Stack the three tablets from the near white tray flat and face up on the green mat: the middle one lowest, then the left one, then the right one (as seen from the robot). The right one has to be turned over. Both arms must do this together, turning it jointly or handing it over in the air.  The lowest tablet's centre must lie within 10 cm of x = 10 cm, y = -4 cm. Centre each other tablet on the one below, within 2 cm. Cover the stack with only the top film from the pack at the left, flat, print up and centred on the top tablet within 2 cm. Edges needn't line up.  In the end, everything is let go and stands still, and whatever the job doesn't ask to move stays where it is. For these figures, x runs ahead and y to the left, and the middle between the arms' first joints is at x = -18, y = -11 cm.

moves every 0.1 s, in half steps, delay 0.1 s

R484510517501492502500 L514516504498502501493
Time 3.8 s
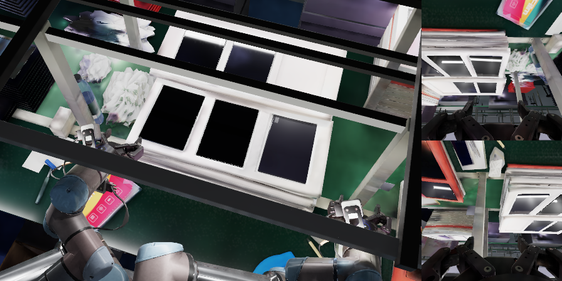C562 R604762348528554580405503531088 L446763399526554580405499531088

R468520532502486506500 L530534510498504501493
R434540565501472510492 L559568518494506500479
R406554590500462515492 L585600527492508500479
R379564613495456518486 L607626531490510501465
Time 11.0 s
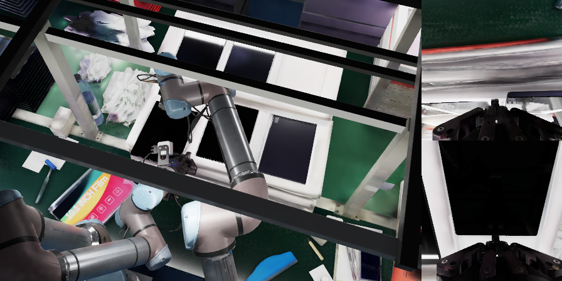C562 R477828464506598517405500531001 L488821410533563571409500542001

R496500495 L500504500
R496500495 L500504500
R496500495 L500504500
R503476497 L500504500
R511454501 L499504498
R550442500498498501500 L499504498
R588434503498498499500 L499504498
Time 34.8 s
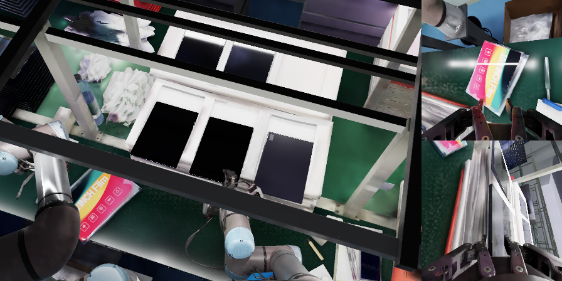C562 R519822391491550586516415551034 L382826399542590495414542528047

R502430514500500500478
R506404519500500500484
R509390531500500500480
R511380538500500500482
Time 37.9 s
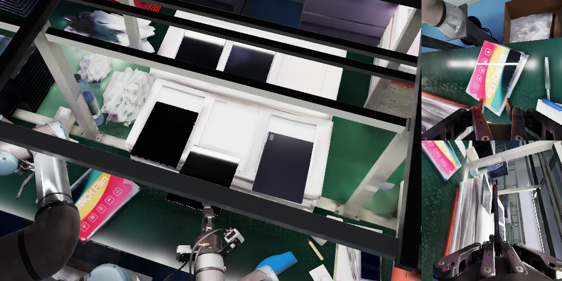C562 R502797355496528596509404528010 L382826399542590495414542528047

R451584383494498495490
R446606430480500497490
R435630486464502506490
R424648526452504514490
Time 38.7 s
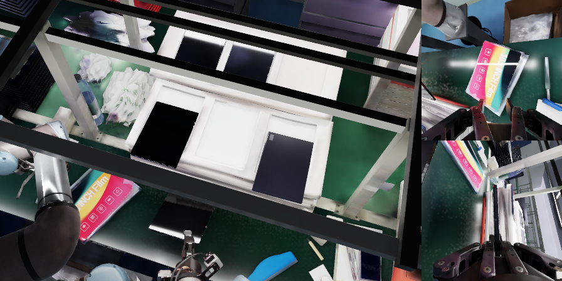C562 R487823343494544590514412545010 L382826399542590495414542528047

R487592514489502505490
R495578506494502502490
R498564501496500501514
R499554496
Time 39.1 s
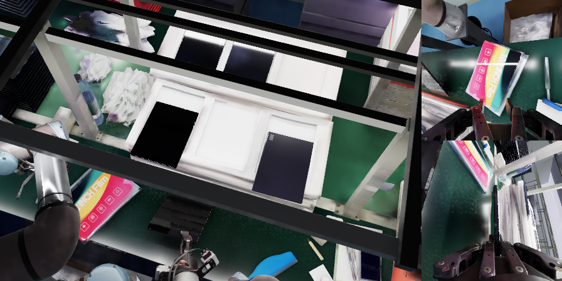C562 R485834345493549587517415550010 L382826399542590495414542528047

R495560485494500502513
R493570475492500502513
R490588467490500503518
R489600464490500503505
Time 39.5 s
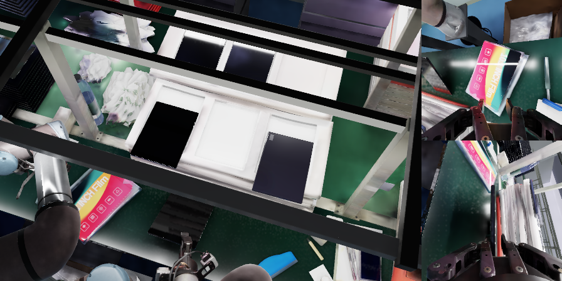C562 R484841344493551586518416551024 L382826399542590495414542528047

R492602467490500503510
R494598473490500503511
R498586478492500502511
R497572484492500502507
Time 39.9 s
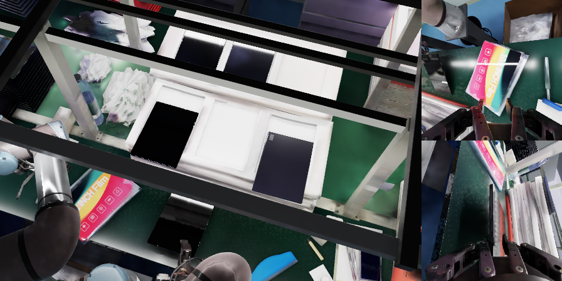C562 R483853340492554584519418554031 L382826399542590495414542528047

R499558482494500500507
R500548479494500500505
R503532460
R506520444
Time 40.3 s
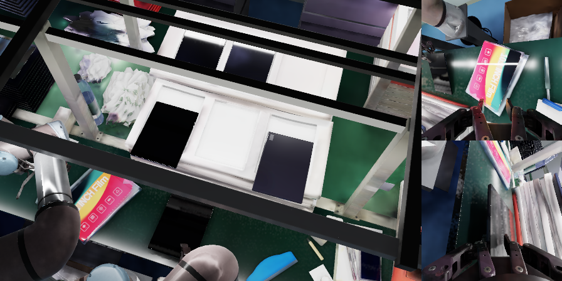C562 R483860338492556583519420556037 L382826399542590495414542528047

R509512431
R510506426
R508504443
R507504460
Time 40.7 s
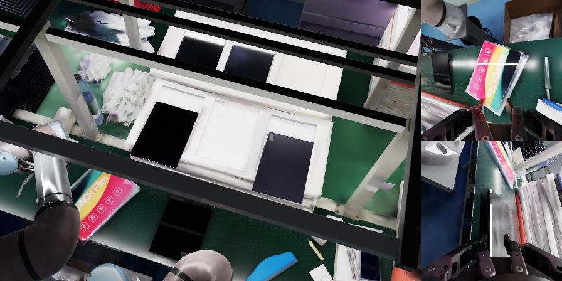C562 R483862331492556582520420557039 L382826399542590495414542528047

R506504477
R505504488
R504504493
R503504497
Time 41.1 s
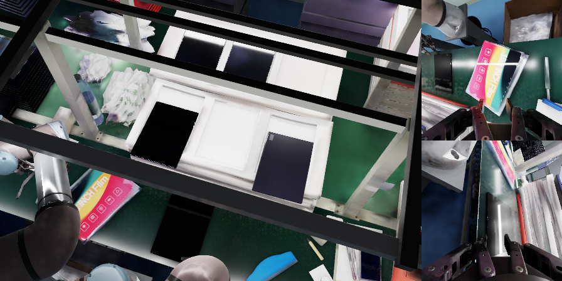C562 R484862327492557582520420557039 L382826399542590495414542528047

R502502499
R502502499
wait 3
R498476501
R496454499502500501500
R487424533506502500500
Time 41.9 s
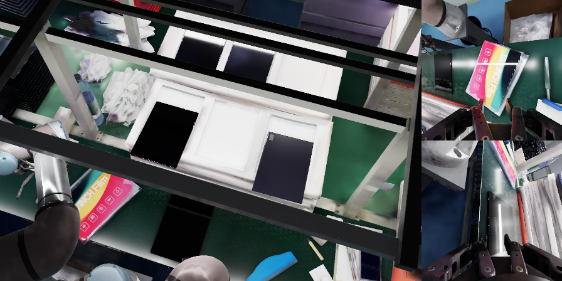C562 R484862327492557582519420557039 L382826399542590495414542528047

R479402564509504502500
R471386608513506500500
R465378644513508502500
R461374666513506500500
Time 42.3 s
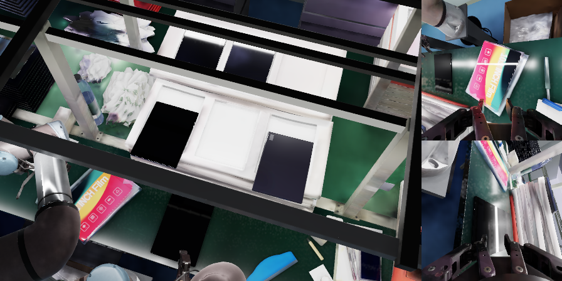C562 R482852333493554584520419555039 L382826399542590495414542528047

R461372680511504501500
R462372688510502499500
R463372692508500500500
R463372694506496498500
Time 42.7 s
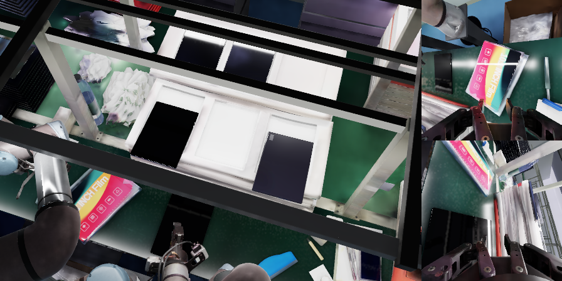C562 R477837354495551586521416550039 L382826399542590495414542528047

R466372696503494497500
R467378693501490496500
R468386691501488496500
R475418664499490496500
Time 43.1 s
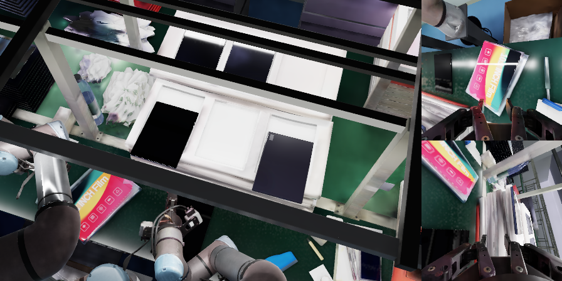C562 R473823377494549587519415550039 L382826399542590495414542528047

R480448639499492496500
R488472595
R493488560
R495496533
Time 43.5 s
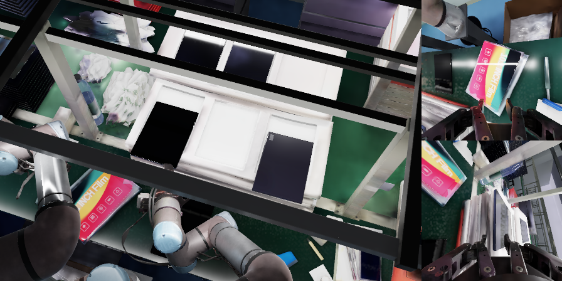C562 R470815395491550586516415551039 L382826399542590495414542528047

R496498516
R498498507
R499498502
hold
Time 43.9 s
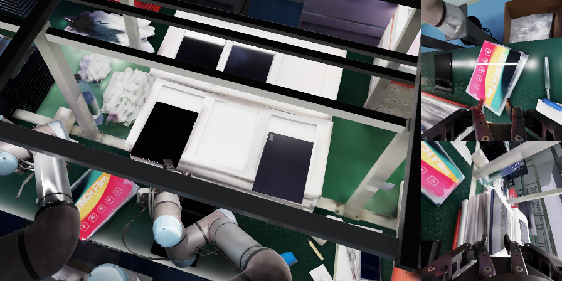C562 R470815398491550586515415551039 L382826399542590495414542528047

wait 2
R497510518
R494520535501502502500
R492528550
R492532559
R494532556
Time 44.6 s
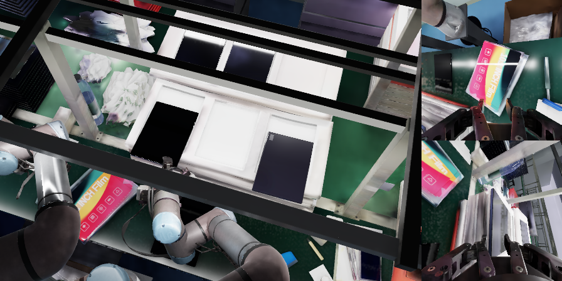C562 R469817401491550586516415551039 L382826399542590495414542528047

R494530550
R496522535500502500481
R497514520500502500481
R500490513500502500475
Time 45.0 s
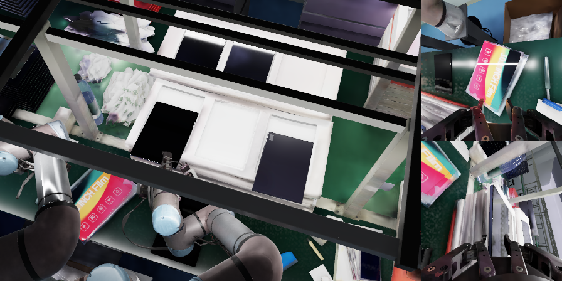C562 R468820407491550586516415551039 L382826399542590495414542528047

R502468508500500500475
R506438513500500500476
R508408519500500500485
R511392530502500499480
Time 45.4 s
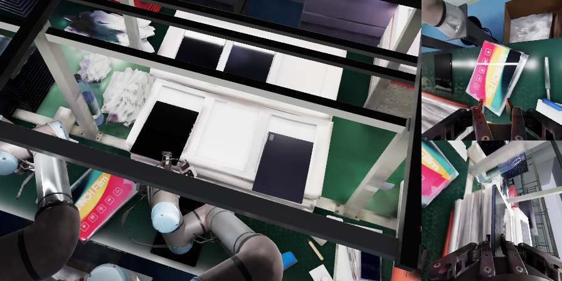C562 R468818408492550586517415551022 L382826399542590495414542528047

R513382538502500499482
R512374532502500499482
R509368524500500500485
R504378507500500500487
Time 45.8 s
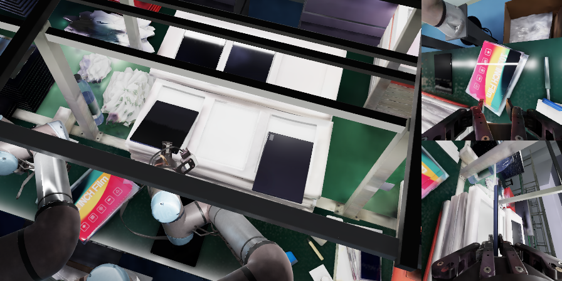C562 R470804412492550586516415550012 L382826399542590495414542528047

R499388496500500500490
R500416492500500500490
R498444492501500502490
R498466494
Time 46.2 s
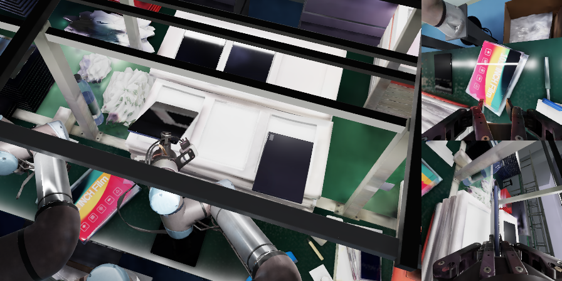C562 R470792413492550586516415551010 L382826399542590495414542528047

R499480496
R499488498
R499492498
R499494498
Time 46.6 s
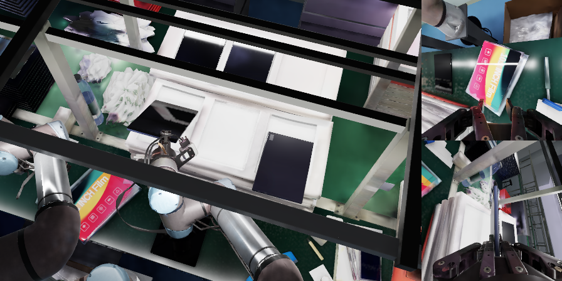C562 R470789413492550586516416551010 L382826399542590495414542528047

hold
hold
hold
hold
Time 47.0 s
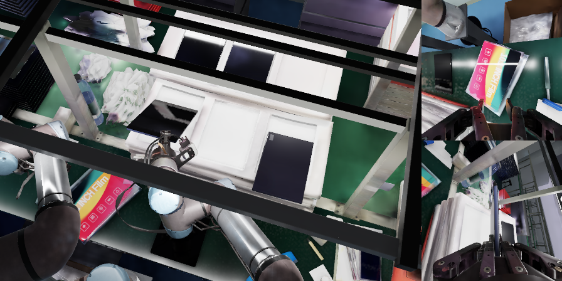C562 R470788412492550586517415551010 L382826399542590495414542528047

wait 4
R495496476501500498490
R490490451501498498490
R487486400508494498490
R487482356512490499490
R489488320513486500490
R490496295511484503490
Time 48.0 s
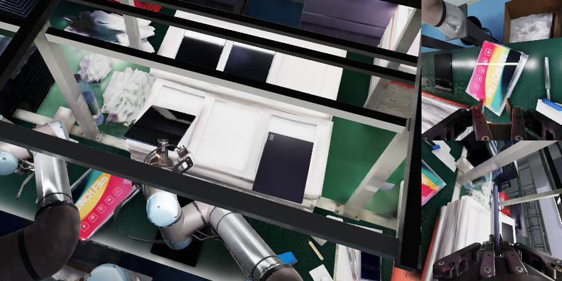C562 R468787402490548587515414549010 L382826399542590495414542528047

R488500281510480507490
R486502275512476511490
R489508284511476516490
R491512298511474517490
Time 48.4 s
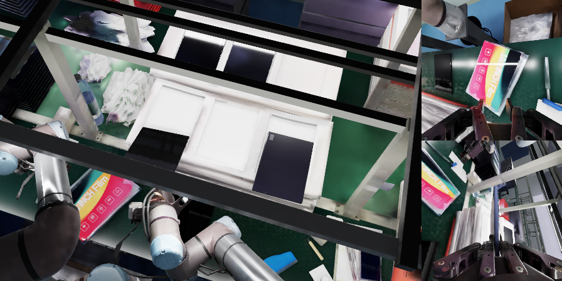C562 R466787377482543588513412546010 L382826399542590495414542528047

R506538329506484521490
R518564357500492523490
R548598392497506518490
R574622418495518512490
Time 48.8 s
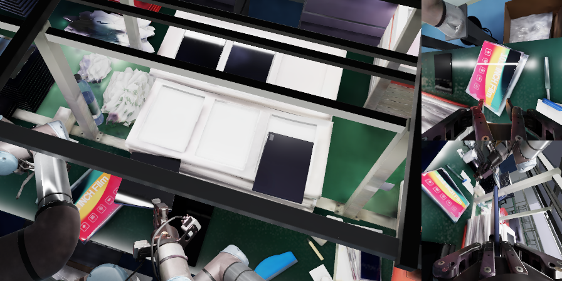C562 R466791355472539588517412544010 L382826399542590495414542528047

R592650444489524499490
R599670461483530486490
R590674473483528478490
R580670483481528472490
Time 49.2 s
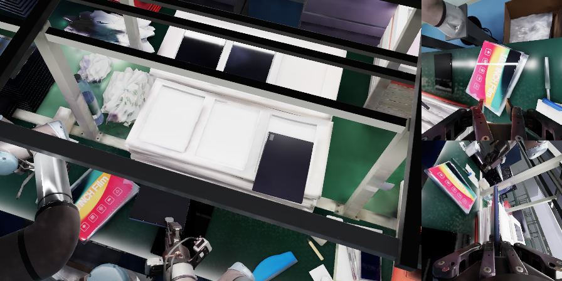C562 R476807347479542588522414546010 L382826399542590495414542528047

R559650489487520477490
R541630492491514482490
R524606495495508489490
R513586496496504495490
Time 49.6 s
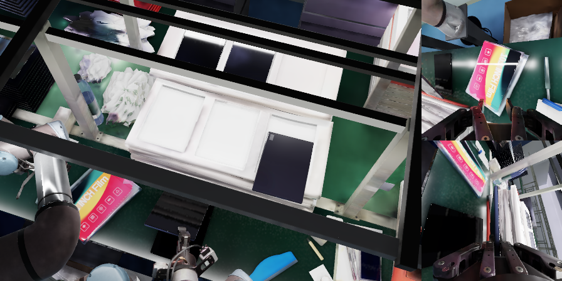C562 R484826346492549587518415549010 L382826399542590495414542528047

R505568496498502499514
R503556495
R498560486496502501512
R494568479494502502512
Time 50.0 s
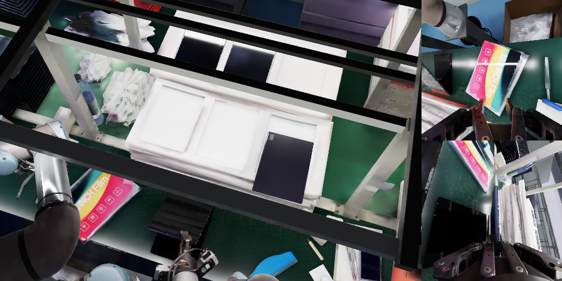C562 R485835345493550587518415550011 L382826399542590495414542528047

R491584469492500502517
R490598465490500503500
R490602467490500503510
R492600471490500503511
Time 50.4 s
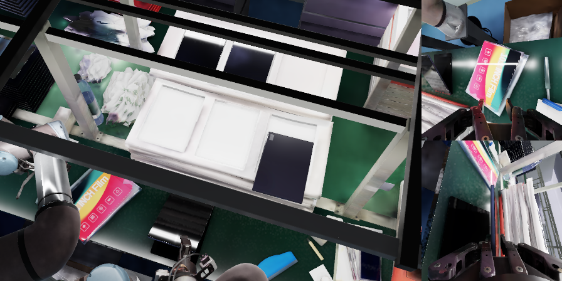C562 R484844342493552585519417552024 L382826399542590495414542528047

R494588479492500502511
R495576485492500500508
R497560484494500502508
R499550482494500502505
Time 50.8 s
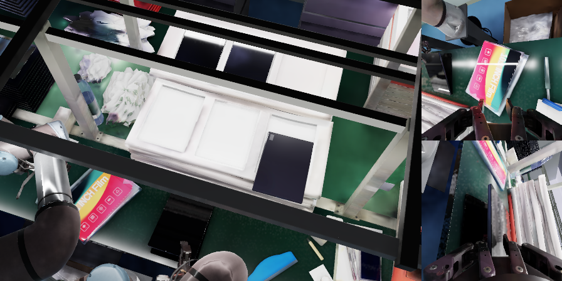C562 R483855339493555583519419555034 L382826399542590495414542528047

R501534462
R504522443
R505512432
R507506425
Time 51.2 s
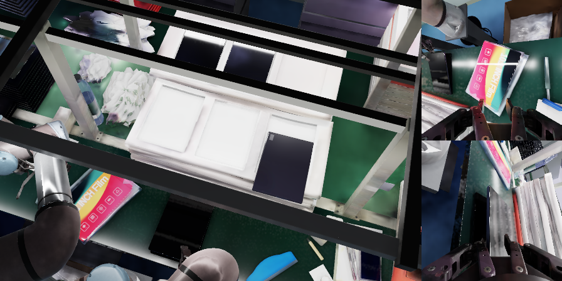C562 R483859335492556582520420556038 L382826399542590495414542528047

R506504442
R505502461
R504502478
R503502489
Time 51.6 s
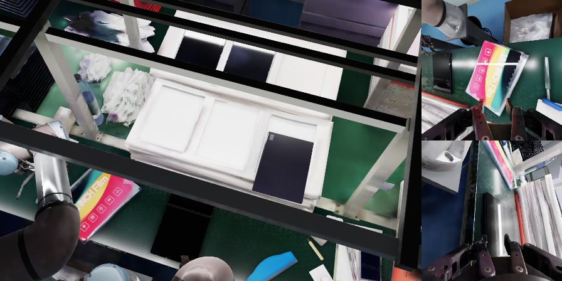C562 R483860328492556582520420557039 L382826399542590495414542528047

R501502496
hold
hold
hold
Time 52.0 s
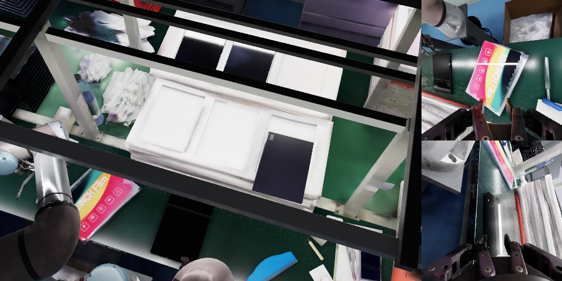C562 R483860327492556582520420557039 L382826399542590495414542528047

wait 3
R503480497
R505462494501502498500
R526440509502508493500
R545422524505514488500
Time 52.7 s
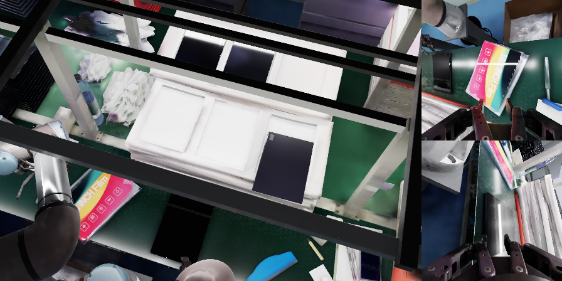C562 R484858327493556582520420557039 L382826399542590495414542528047

R578410552507524481500
R604400578508532477500
R626396596507538473500
R638396607506542469500
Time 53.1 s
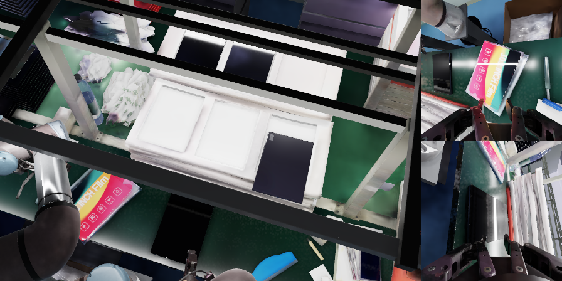C562 R491848332503555584519417553039 L382826399542590495414542528047

R645396612503544468500
R648396613503546468500
R652394612499546469500
R652394612497546470500
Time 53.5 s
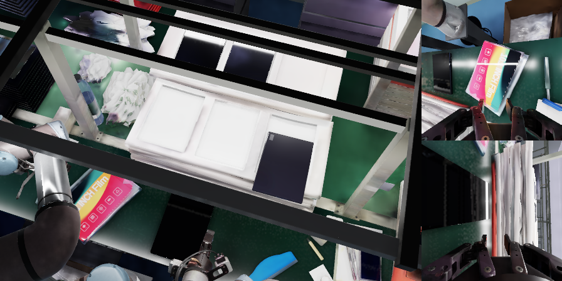C562 R508836346525551582517414548039 L382826399542590495414542528047

R654394611492544471500
R654396611490544474500
R651404608487540477500
R645412603486536479500
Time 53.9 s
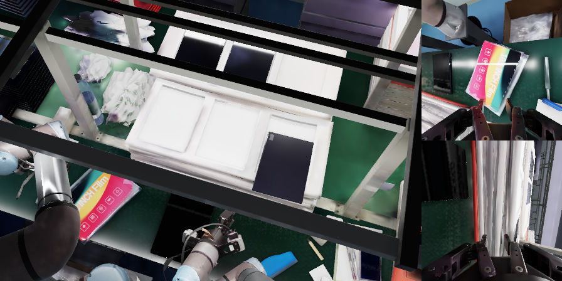C562 R526824360546549574516413547039 L382826399542590495414542528047

R624438589487526485500
R601464575489518491500
R569484551493512496500
R543494533495506497500
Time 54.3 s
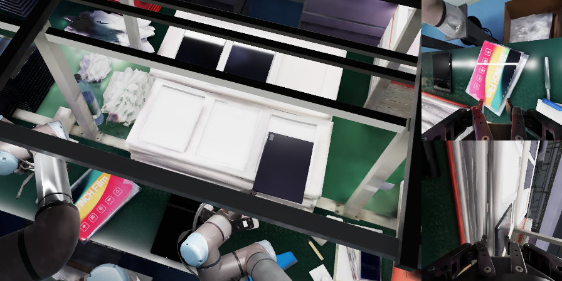C562 R541815371558549565516415550038 L382826399542590495414542528047

R522500519
R511500509
R504500505
hold
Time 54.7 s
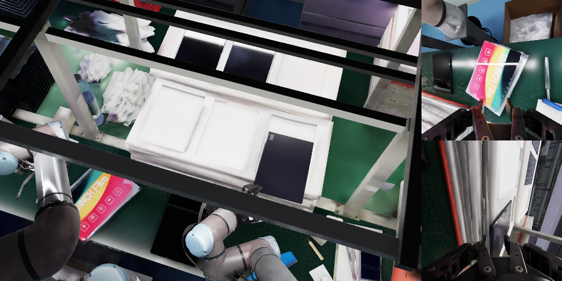C562 R545815374560549563516415551038 L382826399542590495414542528047

hold
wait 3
R514510513
R528518525
R538526537
